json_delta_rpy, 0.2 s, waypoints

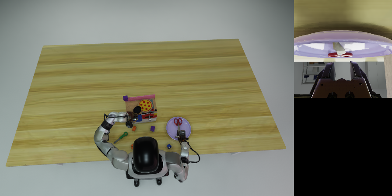R 244 -258 47, 87 3 -50, -3 100 0, 23. L 303 66 255, 35 -41 -84, -24 -91 35, 13. Camera -110 -7 1299, 46 -1 -89, -4 -100 -1

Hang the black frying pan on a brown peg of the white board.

{"right": {"position": {"x": 0.1, "y": 0.2, "z": -0.1}}, "left": {"position": {"x": -30.2, "y": 12.1, "z": 12.9}, "rotation": {"roll": -16.4, "pitch": 8.5, "yaw": 10.8}, "grip": 0.00}}
